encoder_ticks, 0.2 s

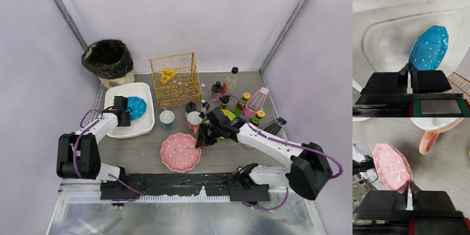R joints 38 73 45 -33 -20 33, 163 -76 99, 15 55 -82, 24 -83 -51, 6. L joints -4 84 47 -29 -21 -94, 326 314 63, 40 34 -85, 91 1 43, 5. Camera -119 17 849, 51 2 -86, -1 -100 -3
2485,2881,2559,1669,1822,2423,6,2008,3004,2579,1716,1805,980,5

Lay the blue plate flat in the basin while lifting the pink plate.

2484,2873,2572,1673,1814,2427,0,2006,2987,2594,1749,1789,966,0
